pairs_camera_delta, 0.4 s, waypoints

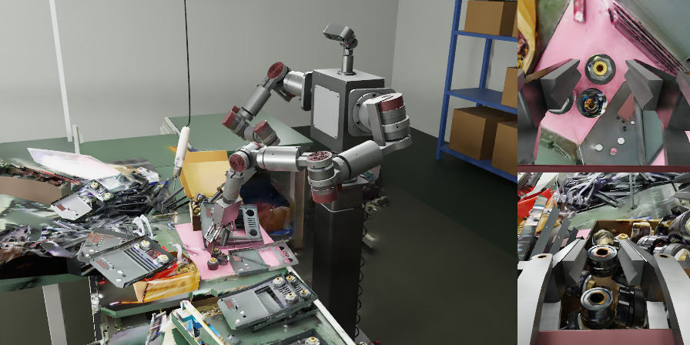R -170 114 1991, -66 67 -34, -47 -2 88, 36. L -141 250 1748, -23 81 54, 65 -29 71, 48. Camera 880, 0 -94 -34

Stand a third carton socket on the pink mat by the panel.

R: position x=-9 y=-33 z=-47 rotation rx=-7.4 ry=+9.2 rz=-16.4 grip=-36 | L: position x=+3 y=-58 z=+5 rotation rx=+18.5 ry=-15.7 rz=+2.9 grip=+2
